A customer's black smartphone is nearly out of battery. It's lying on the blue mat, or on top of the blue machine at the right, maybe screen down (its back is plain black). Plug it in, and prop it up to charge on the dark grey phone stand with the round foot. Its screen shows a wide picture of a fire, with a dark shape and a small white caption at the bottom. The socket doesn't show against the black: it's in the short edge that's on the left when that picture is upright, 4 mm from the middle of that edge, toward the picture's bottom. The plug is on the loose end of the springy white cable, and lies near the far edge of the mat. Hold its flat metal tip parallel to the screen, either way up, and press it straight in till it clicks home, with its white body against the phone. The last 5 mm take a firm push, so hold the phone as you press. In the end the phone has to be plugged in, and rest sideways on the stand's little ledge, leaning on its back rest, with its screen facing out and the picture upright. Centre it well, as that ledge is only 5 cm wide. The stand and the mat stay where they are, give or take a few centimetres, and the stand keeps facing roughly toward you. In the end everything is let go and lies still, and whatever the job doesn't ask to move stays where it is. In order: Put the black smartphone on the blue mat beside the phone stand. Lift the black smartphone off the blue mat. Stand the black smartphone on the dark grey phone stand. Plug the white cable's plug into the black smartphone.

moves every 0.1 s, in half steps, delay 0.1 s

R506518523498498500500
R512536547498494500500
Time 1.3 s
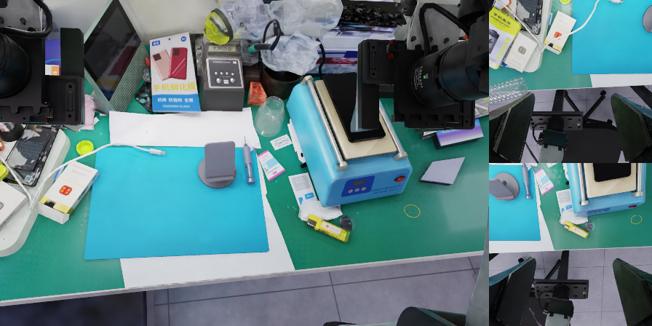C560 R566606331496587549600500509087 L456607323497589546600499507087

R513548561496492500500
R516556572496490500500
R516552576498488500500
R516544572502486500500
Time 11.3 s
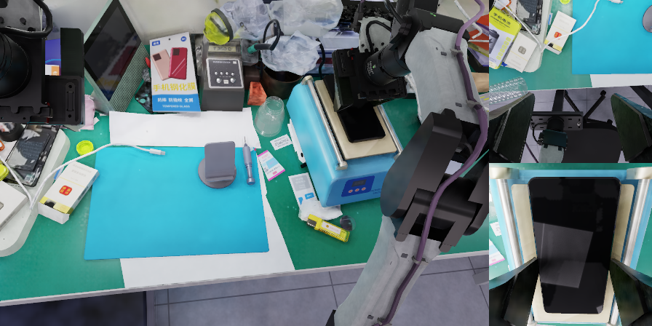C560 R580653376489591539597501525078 L456607323497589546600499507087

R442414453502472498490
R411446418498456500490
R384450400502446502490
R372444399508440503490
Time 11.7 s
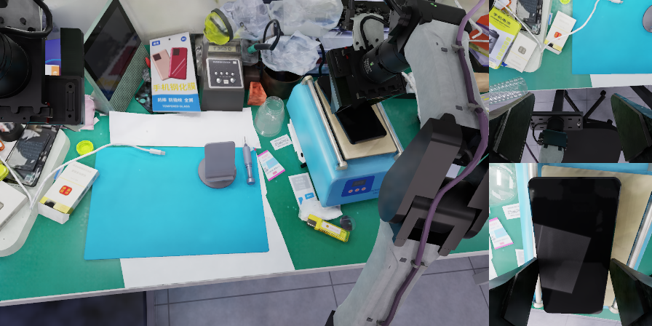C560 R577649372487593536595500532078 L456607323497589546600499507087

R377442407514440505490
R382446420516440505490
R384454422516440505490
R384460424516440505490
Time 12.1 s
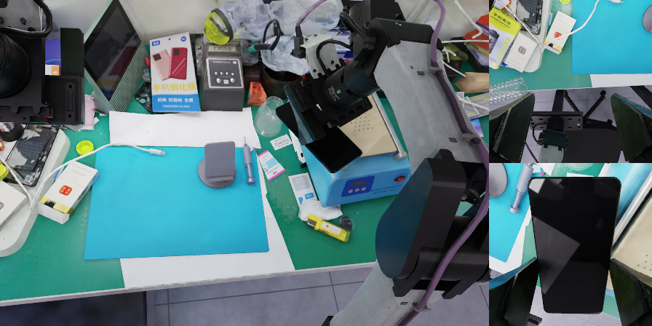C560 R557648354477594526581503559078 L456607323497589546600499507087

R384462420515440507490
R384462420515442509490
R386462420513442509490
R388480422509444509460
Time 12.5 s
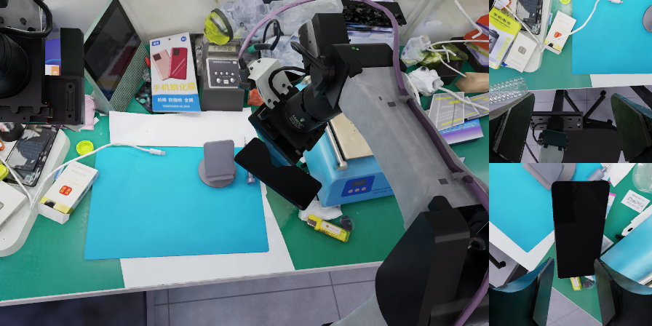C560 R538647339468593519555502583041 L456607323497589546600499507087

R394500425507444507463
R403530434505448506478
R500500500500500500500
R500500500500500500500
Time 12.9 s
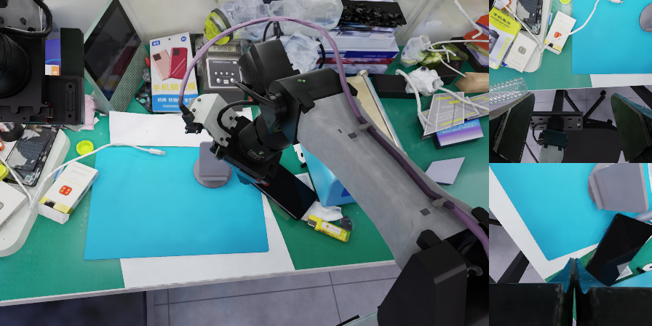C560 R523651327464593508530503595000 L456607323497589546600499507087

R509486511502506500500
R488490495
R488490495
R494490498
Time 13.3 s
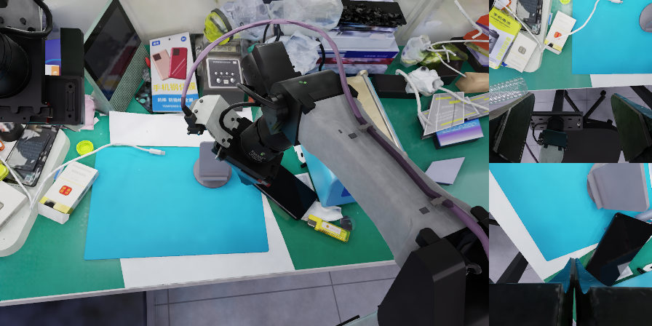C560 R524652328464593509531503595000 L456607323497589546600499507087

R494490498
R496490498
R511502509496508498520
R528514520492518495520
R541524532489526491536
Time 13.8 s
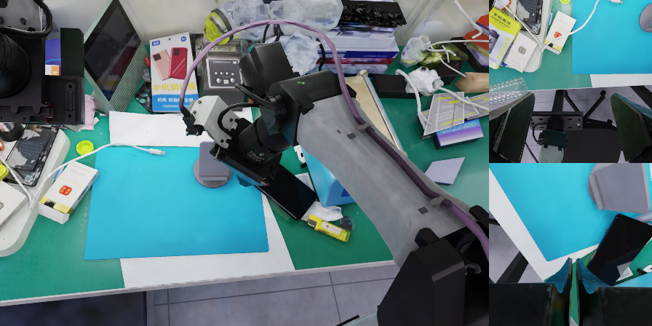C560 R524652328464593509531503595004 L456607323497589546600499507087

R551526538487530489521
R553524541489532489532
R553522539489532489521
R553524537489532489532
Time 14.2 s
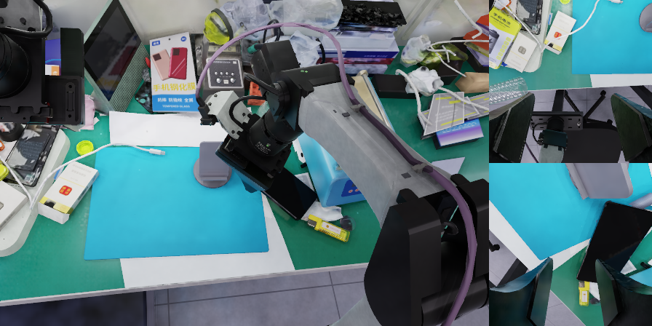C560 R530658333469595506543509590054 L456607323497589546600499507087

R551524536489532489521
R540516525493524491512
R532516521495518492508
R527514518499514494507
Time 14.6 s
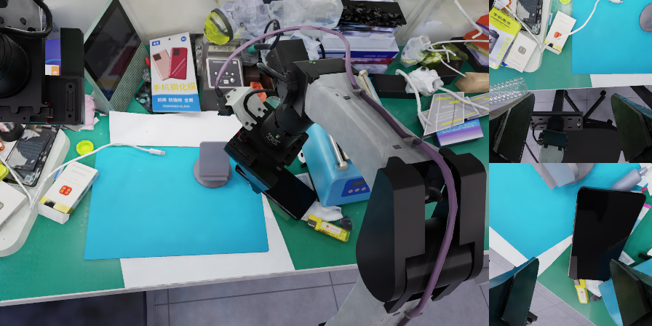C560 R536662337473596504554511584080 L456607323497589546600499507087

R526516520499512494500
R523512518500512496500
R521512516500510496500
R517512515500508496500
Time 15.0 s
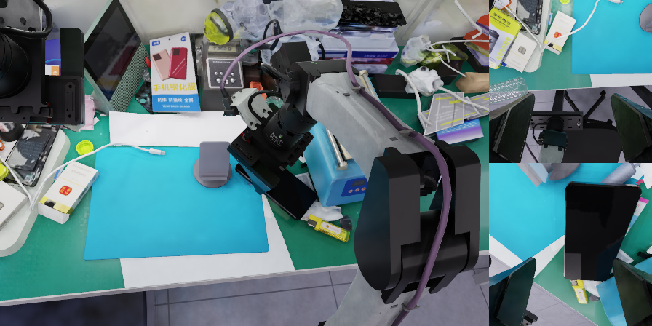C560 R538665339475597503557512581087 L456607323497589546600499507087

R517516513500506496500
R517518511500506496500
R519518512500506498500
R517518507
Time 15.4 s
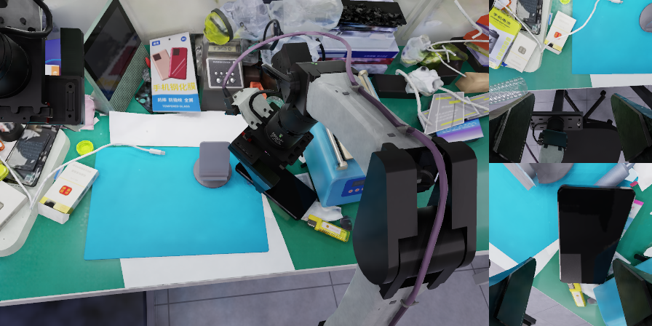C560 R539667340475597504558511581087 L456607323497589546600499507087

R516516503
R514512499
R512510497
R512510495
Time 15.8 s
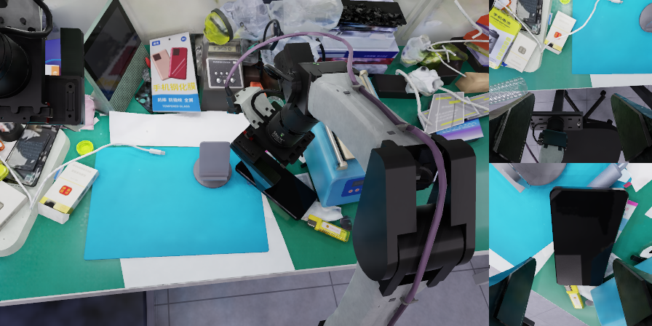C560 R540668341475597505559511580087 L456607323497589546600499507087

R512510495
R510510495
R508508495
R504506496
hold
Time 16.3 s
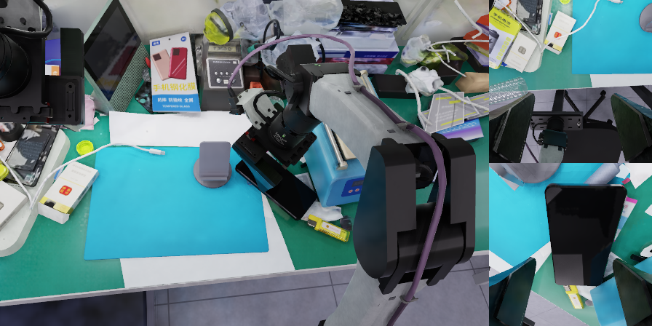C560 R541669341475597505560511579087 L456607323497589546600499507087

hold
hold
R499506506499502494500
R501510510497502492500
R499512516495502490500
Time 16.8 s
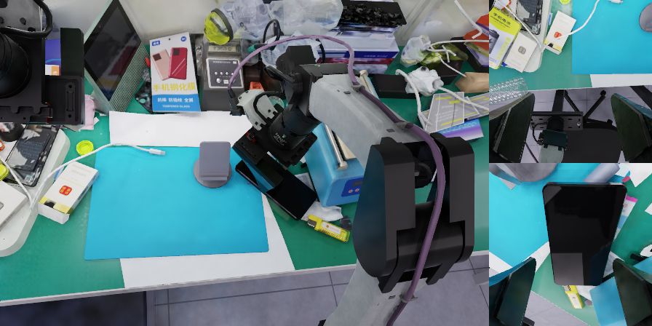C560 R542670341477597504560511579087 L456607323497589546600499507087

R498504522499504490500
R494496522502504494500
R491494513
R487498511
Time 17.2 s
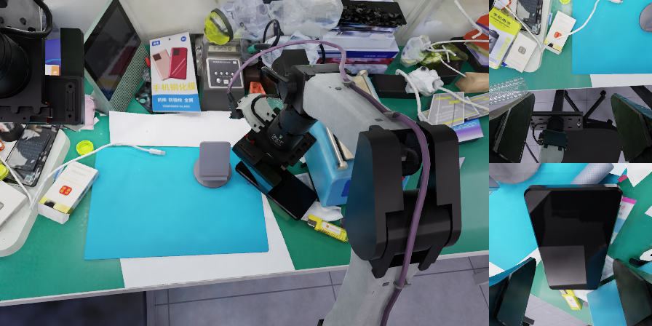C560 R543673342481598501562511578087 L456607323497589546600499507087

R487498511
R487496511
R489494509
R489494507
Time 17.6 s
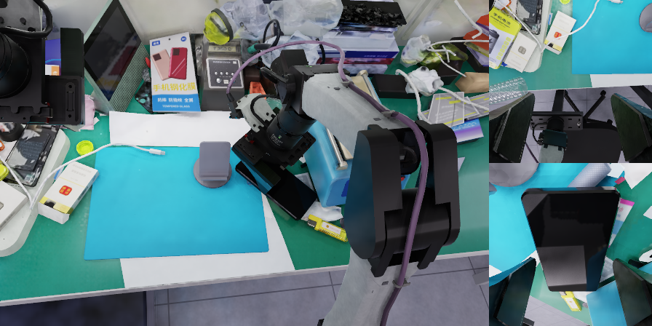C560 R543674343482598501563511577087 L456607323497589546600499507087

R489492507
R487492507
R489492507
R493492507
R497494508
R499496506
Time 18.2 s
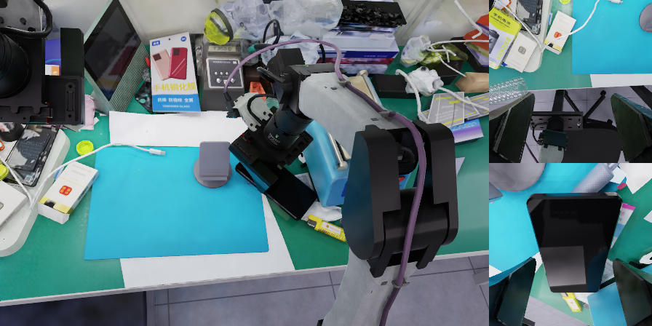C560 R542674343482598502562510578087 L456607323497589546600499507087

hold
hold
hold
hold
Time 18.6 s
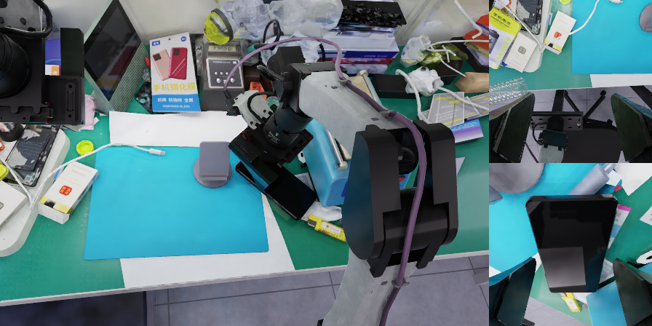C560 R541673344481598503562510577087 L456607323497589546600499507087

hold
R500506498
R498512498
R498512498
R498516498
R498520496
R499520494
R499524492
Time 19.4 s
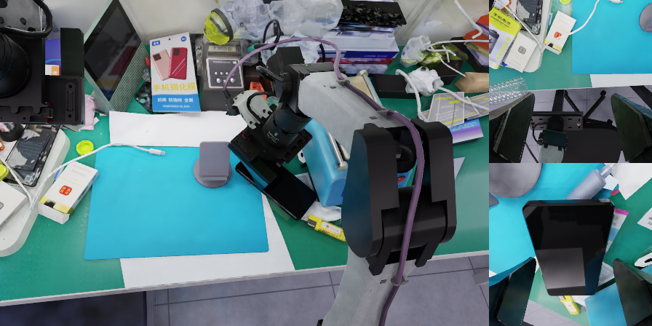C560 R541674345481598504563509577087 L456607323497589546600499507087

R499528488
R499526486
R499524484
R500522482494498498500
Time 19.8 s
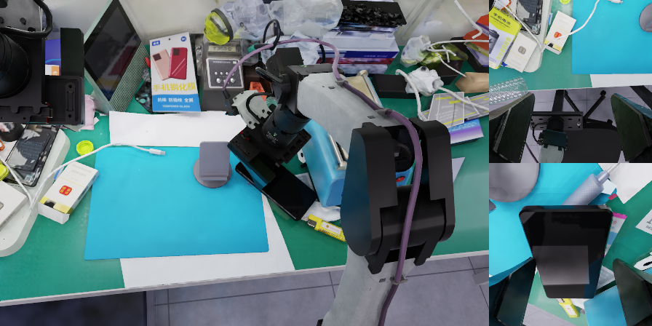C560 R541675346481598504563509577087 L456607323497589546600499507087

R500522482494498498500
R500522482494498498500
R500522482494500499500
R501520484
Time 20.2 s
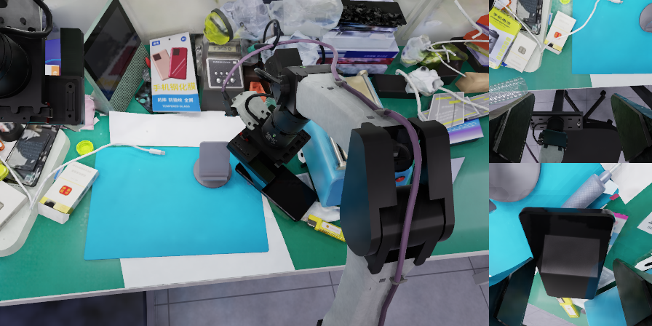C560 R541676345482598504562509578087 L456607323497589546600499507087

R502510494
hold
R500492504
R502492502
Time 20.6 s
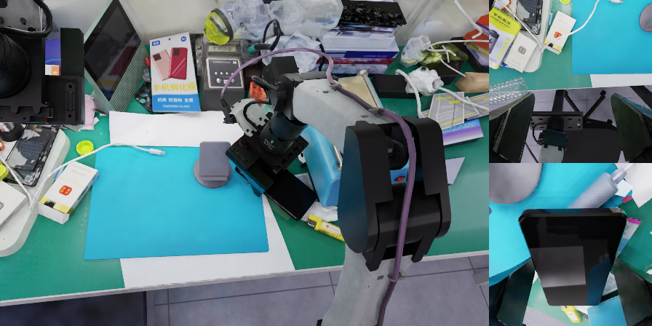C560 R541679343482598502562510578087 L456607323497589546600499507087

R502492502
R502494502
R502494502
R500494500
R500494500
R500494500
R500494502
R500494500
R500494500
R500494500
R500494500
R500494500
R500494500
R500494500
R500496500
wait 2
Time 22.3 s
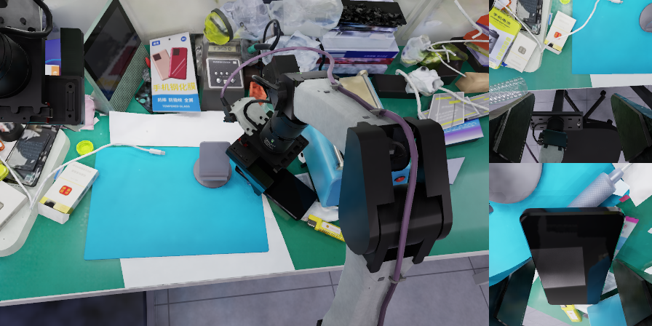C560 R541678344482598503562509578087 L456607323497589546600499507087

hold
R500500498500500500460
R500500500500500500460
R500500500500498500460
R500500500500498500460
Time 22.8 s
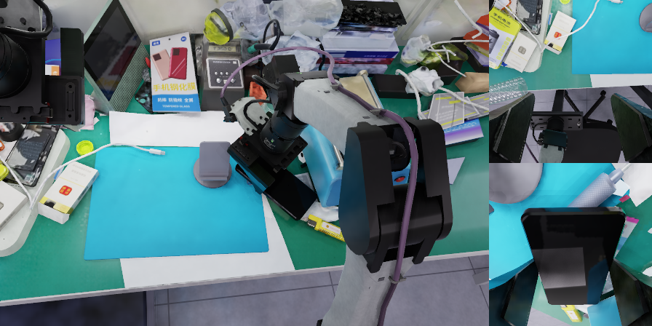C560 R541678344482598503562510578078 L456607323497589546600499507087

R500500500500498500460
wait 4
R501482490
R502464482
R495454459500490498490
R491450437502480496490
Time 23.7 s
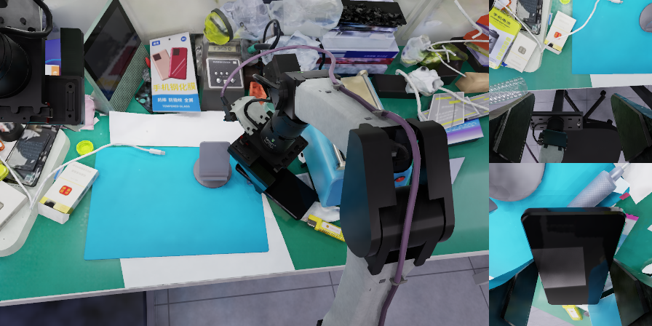C560 R541676343481598503562509578078 L456607323497589546600499507087

R481464416500468496490
R474478405499458494490
R482490428499464494490
R471496439501462494490
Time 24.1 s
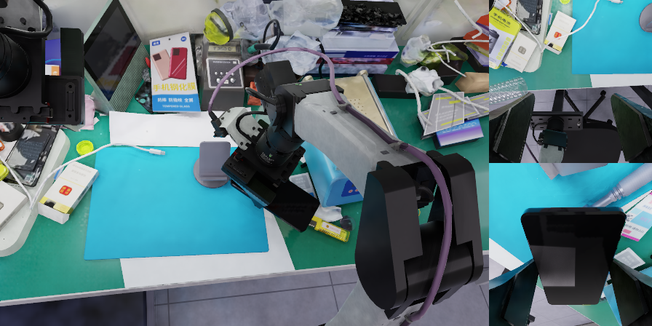C560 R537669332482598503550507586078 L456607323497589546600499507087

R458498446502460494490
R463500459502468494490
R448502470502468496490
R439504481502468496490
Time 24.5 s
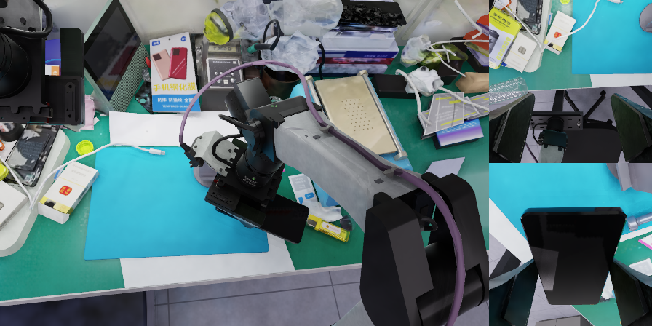C560 R530669323484599501533505594078 L456607323497589546600499507087

R441506485504470494490
R427508488504468496490
R422510497504468496490
R421512505504470496490
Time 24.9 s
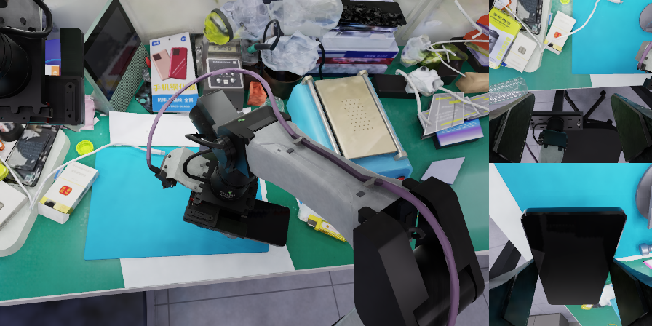C560 R521669318485599499517503598078 L456607323497589546600499507087

R417516507504468496490
R423518508504470494490
R429518508506472495490
R447516510506478497490
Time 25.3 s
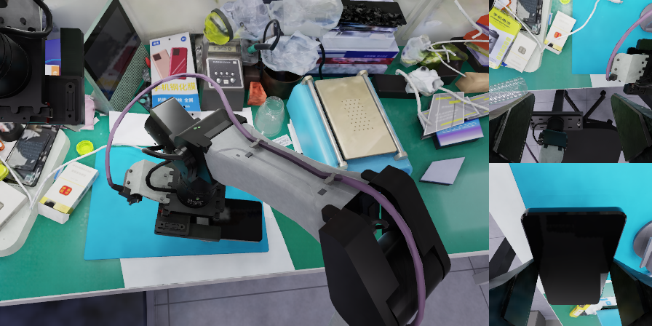C560 R509670317486599498501502600078 L456607323497589546600499507087

R459522511504486496490
R465526515504492498490
R462530519504496498490
R468526517
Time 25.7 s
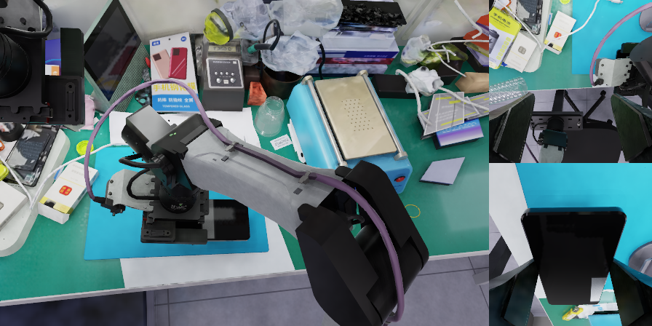C560 R504671316488599498494502600078 L456607323497589546600499507087

R470524518
R472524518
R470526518
R471528516
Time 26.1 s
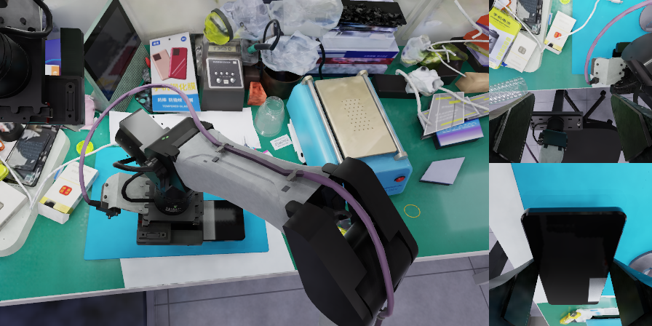C560 R502674316488599498492501600078 L456607323497589546600499507087

R471530516
R473526516
R477520516
R479516516
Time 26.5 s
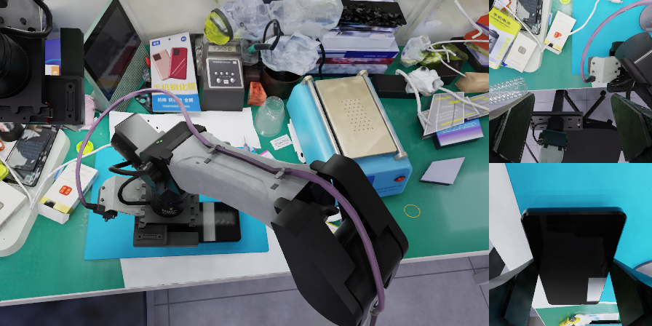C560 R501676316489599498492501600078 L456607323497589546600499507087

R481514514
R483514515
R483514515
R485512513
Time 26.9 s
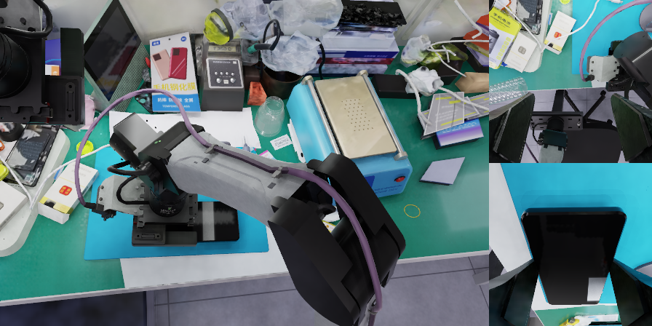C560 R500677317489599498492501600078 L456607323497589546600499507087

R489506507
R494500503
R498500502
hold
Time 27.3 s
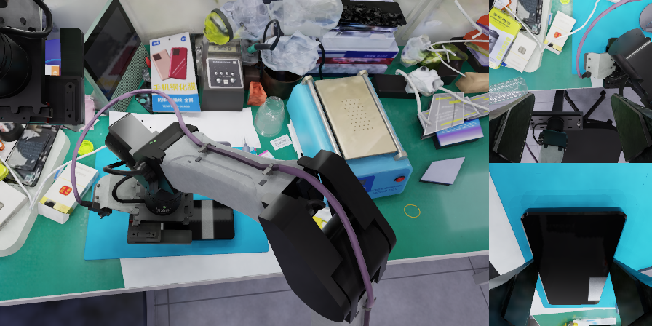C560 R498678318488599500493500600078 L456607323497589546600499507087

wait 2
R502504500
R502506500
R502510500
R502512500
R502512498
R504514496
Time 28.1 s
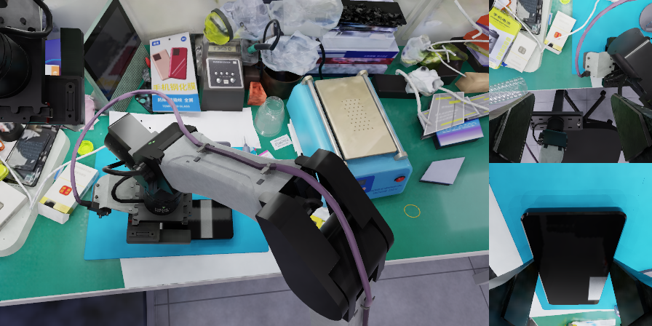C560 R498678318488599500493499600078 L456607323497589546600499507087

R506516497
R508518495
R511520493
R511522491
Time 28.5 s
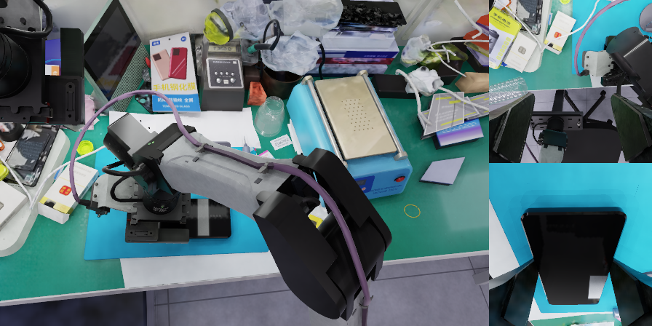C560 R497679319487599501493498600078 L456607323497589546600499507087

R513522489
R515524487
R517526487494498496490
R517526487494498496490
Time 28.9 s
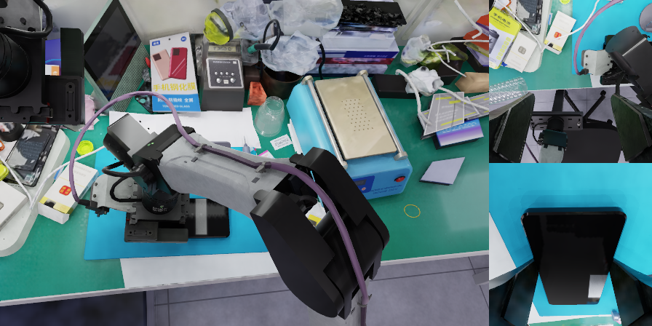C560 R496680320486599501493498600078 L456607323497589546600499507087

R517526485494498496490
R519526484494500496490
R519526484494500496490
R500500500500500500490
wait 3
R500500500500500500514
R500498500500500500510
R500496500500500500509
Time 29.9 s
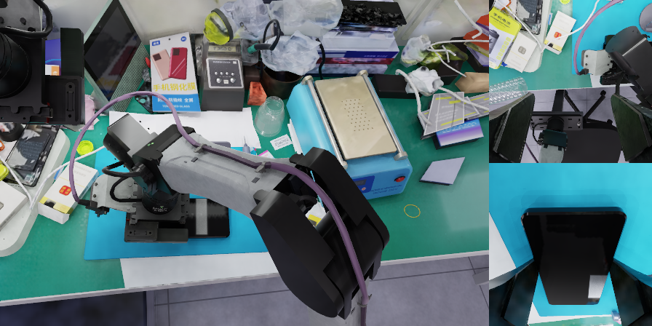C560 R496680320486599501493498600078 L456607323497589546600499507087

R500494496
R500466496
R500440496
R516416501499506506500 L514518499498516502500
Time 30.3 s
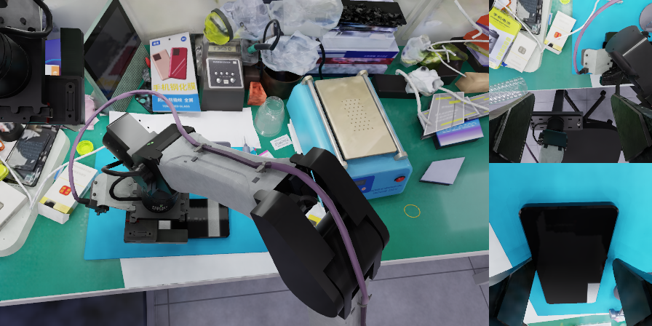C560 R496679321487599503493496600086 L456607323497589546600499507087

R536402505501512510500 L528534500496530504500
R538416499501512510500 L528532500498530504500
R554420505501518514500 L530524503502534502500
R564432503500522518500 L530518505506536501500
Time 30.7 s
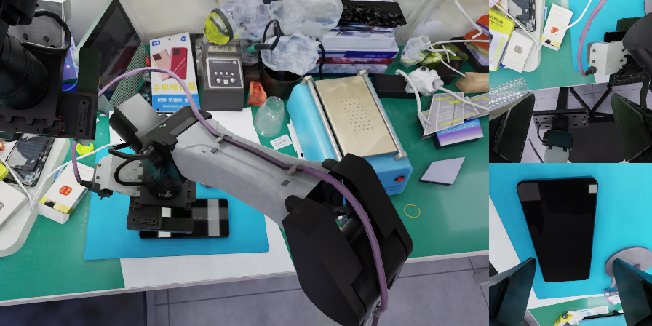C560 R499669323483598507497493600087 L459612322499591541600502498087

R574440502498526518500 L534522503504540500500
R578440499500526522500 L536526503504542500500
R572440500500526524500 L538526503504544500500
R567444496500524524500 L536526503504542500500
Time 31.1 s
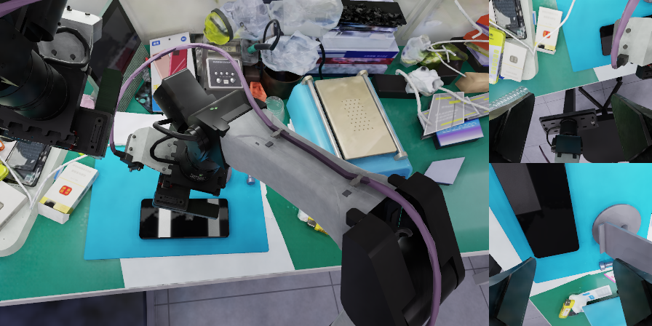C560 R510661328478597514512489599087 L463618322505592539598502481087

R564442499500524526500 L538524503504544500500
R564444497500524526500 L538524503504544500500
R563448493500522526500 L538524503504544500500
R563448493500520528500 L538528503502544500500
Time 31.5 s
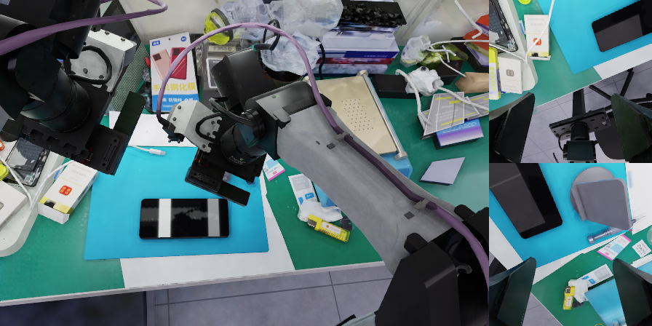C560 R522653333471593522529486595087 L468624322511593535593503463087

R561446493500520528500 L538530503502544500500
R559448493502518528500 L538532503500542500500
R554444497504516528500 L538534503500542502500
R552438498506516529500 L540538503498544502500
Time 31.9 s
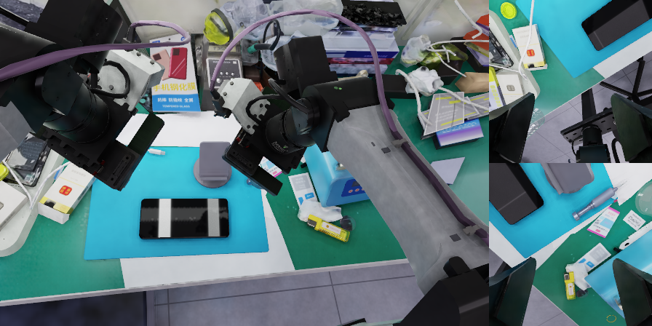C560 R533647335467590528544488589087 L472628321516593532585504448087

R550436502508514529500 L540542503498544502500
R550426506512516529500 L542548504496544502500
R549420510516516529500 L544552504496544502500
R545418510516514529500 L544550504496542502500
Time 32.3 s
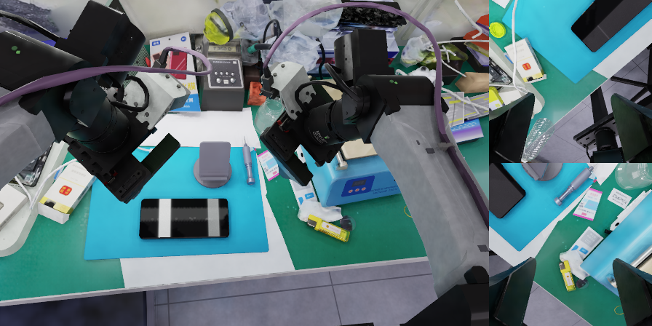C560 R546641338463586535560493580087 L477634321520594527572504431087

R520434502514504523500 L552560504496546502500
R497452494511496517500 L558568503494548501500
R481466486507490513500 L552560502496542502500
R479468486507490511500 L554564503496544502500
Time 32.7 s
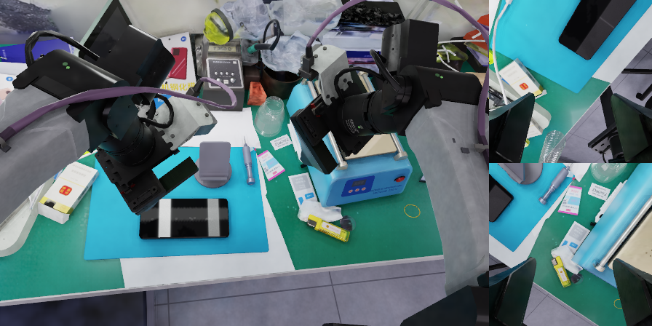C560 R553636340461582541567495574087 L484642321523595520557503418087

R481468488509492509500 L556566503496546502500
R483468491509492509500 L550558500496540500500
R485470493509492507500 L550564498494540499500
R490478495506494504500 L546560498494540499500
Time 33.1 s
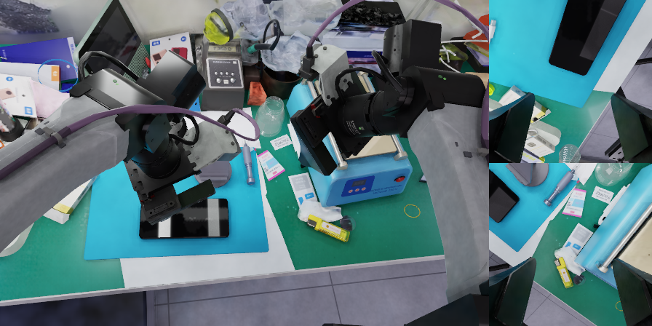C560 R552634339458581542566495575087 L491651321524596513540502408087

R494490499 L548558498494540499500
L535546495494530499500
L529538494496526500500
L525534494496524500500
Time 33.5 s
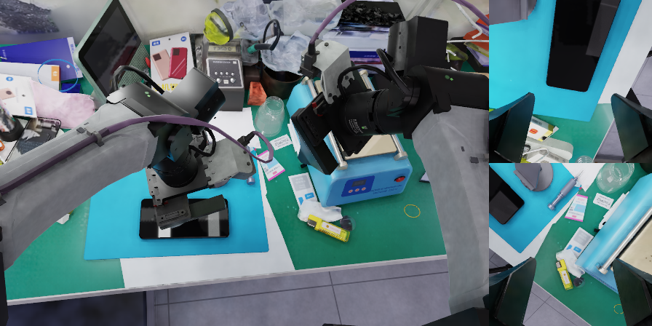C560 R551632339456579542564495577087 L497658321525596508526501403087

L527536492494522501500
L525538490492520501500
L521532490494518501500
L519526492494518499500
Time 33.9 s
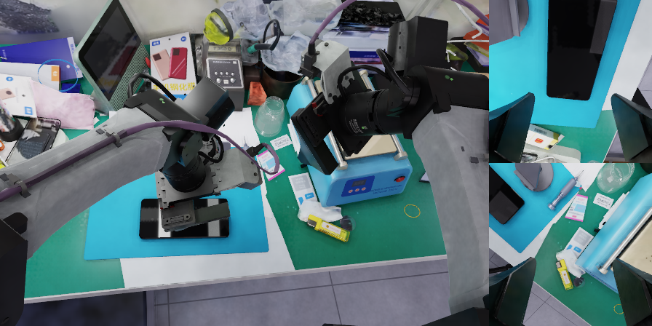C560 R551632339456579542564495577087 L500662321525597505518501402087

L519524492494516499500
L519526492494516499500
L519524492494516499500
L515518491494512499500
